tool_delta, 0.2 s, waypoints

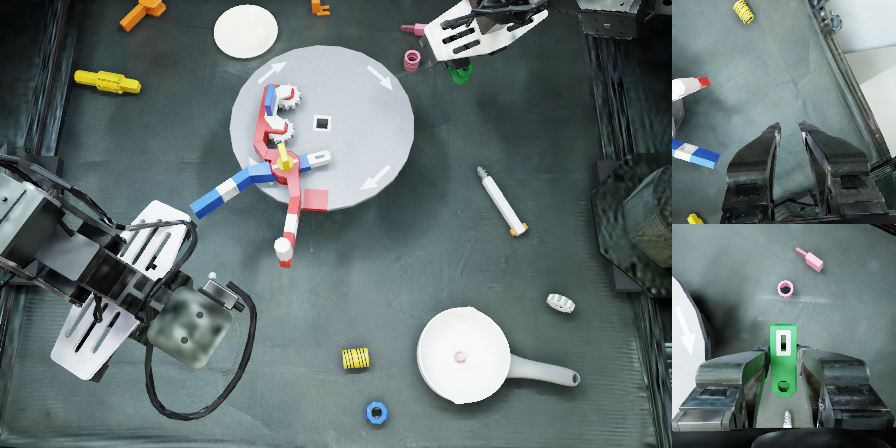R 153 652 457, -20 94 29, 90 6 44, 21. L -158 565 98, 23 97 -12, -47 0 -88, 16. Camera 776, 0 95 33, 100 0 0

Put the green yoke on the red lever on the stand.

R511426468512501465479 L500500500500500500499
